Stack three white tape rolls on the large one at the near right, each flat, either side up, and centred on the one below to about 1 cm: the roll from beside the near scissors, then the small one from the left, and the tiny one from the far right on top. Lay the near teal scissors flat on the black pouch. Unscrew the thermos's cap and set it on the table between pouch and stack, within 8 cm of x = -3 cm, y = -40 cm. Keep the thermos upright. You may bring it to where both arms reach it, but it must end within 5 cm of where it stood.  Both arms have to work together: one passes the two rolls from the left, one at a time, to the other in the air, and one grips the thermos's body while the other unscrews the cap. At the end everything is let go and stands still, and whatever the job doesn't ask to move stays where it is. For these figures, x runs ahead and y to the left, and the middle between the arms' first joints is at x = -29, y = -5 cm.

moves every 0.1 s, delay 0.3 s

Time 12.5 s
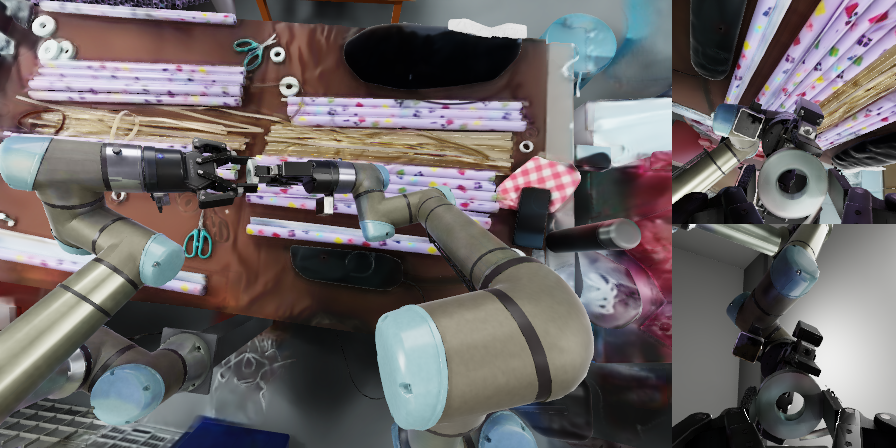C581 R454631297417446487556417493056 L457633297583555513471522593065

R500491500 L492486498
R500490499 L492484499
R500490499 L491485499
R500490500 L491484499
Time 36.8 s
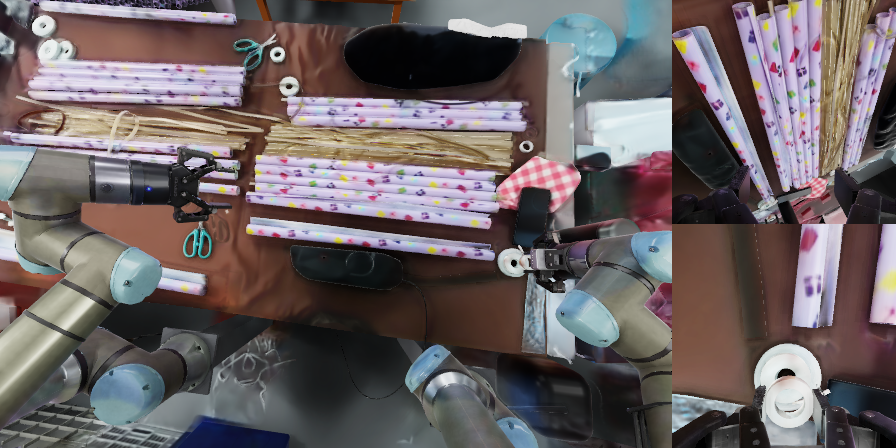C581 R618689254499600500502500600040 L441645293568572513526460588070

L466548481510522520500
L465546479510524520500
L464544478508525519500
L463541477507526519500
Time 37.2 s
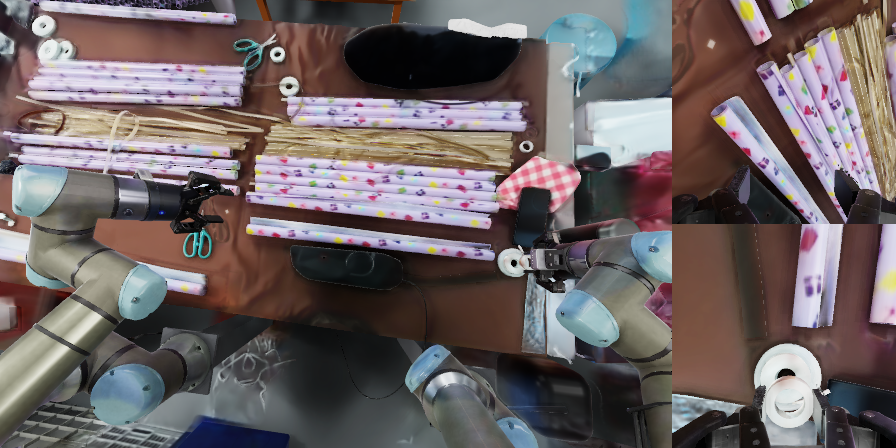C581 R618689254499600500502500600040 L432660287554583511551457574070

L462538477505525518500
L462535477504525518500
L463531479502524516500
L465527480501524515500
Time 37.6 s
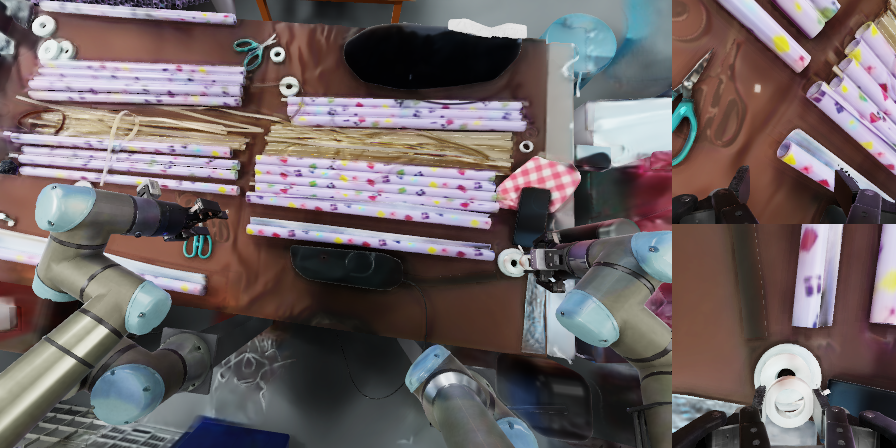C581 R618689254499600500502500600040 L417678279532594507583468545070

L468523482500522513500
L471520484500520512500
L475516486500517510500
L480512488499514508500
